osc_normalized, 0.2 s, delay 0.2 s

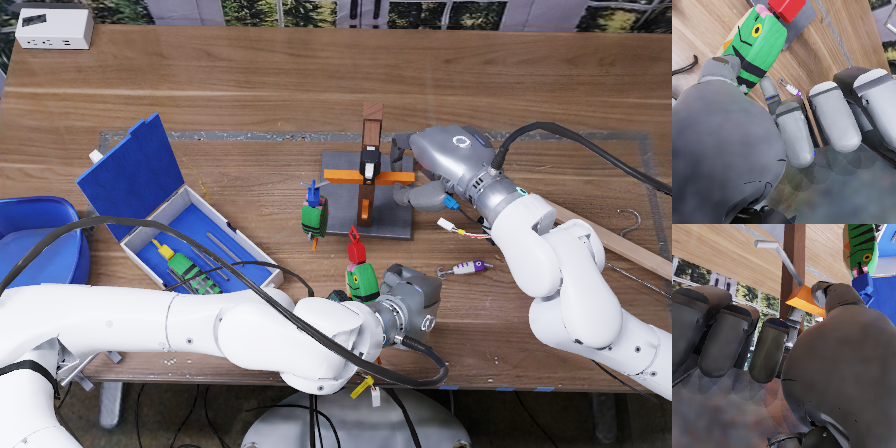R 510 -37 308, 14 32 -94, -99 6 -13, 10, tips -67 -152 222, -66 -169 224, -35 -148 128, -15 -150 123, 1 -156 118. L 361 -3 228, 62 39 -68, 33 -92 -22, 26, tips -57 153 220, -57 188 220, -27 155 120, -5 155 118, 13 161 109. Camera 53 51 1195, 40 -1 -92, -1 -100 0

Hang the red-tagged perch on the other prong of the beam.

[0.000, 0.000, 0.000, 0.000, 0.000, 0.000, 1.00, 0.000, 0.000, 0.000, 0.000, 0.000, 0.000, 0.000, 0.000, 0.000, 0.000, 0.000, 0.000, 0.000, 0.000, 0.000, 0.016, -0.096, -0.052, 0.037, -0.189, -0.128, 1.00, 0.000, 0.000, 0.000, 0.000, 0.000, 0.000, 0.000, 0.000, 0.000, 0.000, 0.000, 0.000, 0.000, 0.000, 0.000]
